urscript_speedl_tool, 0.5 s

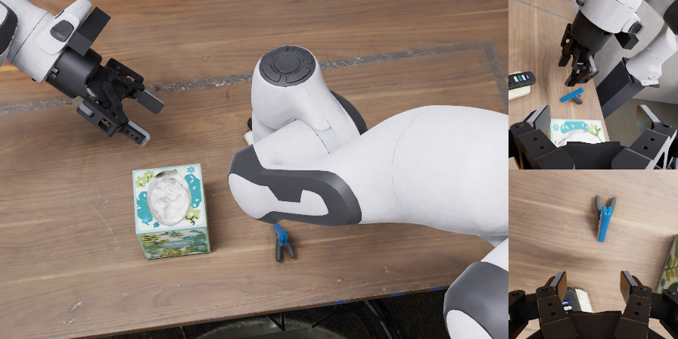R 43 1007 476, 1 100 0, -95 1 -33, 54. L -152 863 504, 78 50 -37, -9 -50 -86, 85. Camera 1133, 0 90 44, 100 0 0

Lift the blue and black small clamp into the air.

speedl(in_tool([0.116, 0.032, 0.017, 0.01, 0.00, 0.16]), a=5) # right
rq_move(94) # right
speedl(in_tool([0.000, 0.000, 0.000, 0.00, 0.00, 0.00]), a=5) # left
rq_move(0) # left
